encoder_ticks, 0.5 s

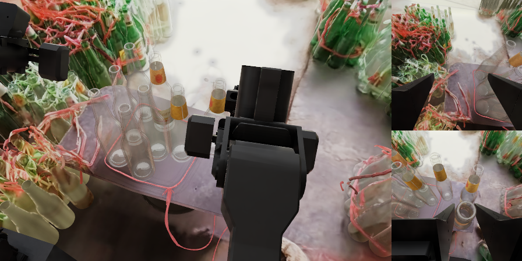R joints 7 61 70 -56 0 0, 288 -197 269, 68 7 -73, 11 -99 0, 26. L joints 0 71 74 -44 0 -1, 357 233 282, 76 0 -65, 2 -100 1, 86. Camera -13 -195 696, 55 16 -82, 29 -96 0
2124,2746,2847,1413,2053,2051,26,2053,2856,2889,1552,2050,2039,86

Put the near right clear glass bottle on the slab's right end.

2126,2728,2780,1463,2058,2057,0,2053,2856,2889,1552,2050,2039,86
